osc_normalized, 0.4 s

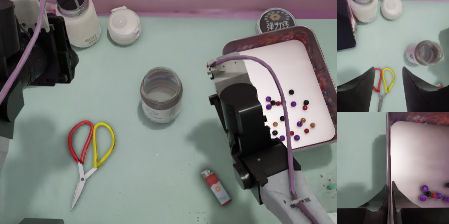R 298 -139 101, 81 5 -59, 26 -93 27, 3. L 305 177 266, 71 -20 -67, -8 -98 20, 41. Camera -1 -12 954, 30 1 -95, 4 -100 0

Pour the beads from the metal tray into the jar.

[-0.024, -0.033, 0.273, -0.106, 0.066, 0.397, 1.00, 0.000, 0.000, 0.000, 0.000, 0.000, 0.000, 0.06]
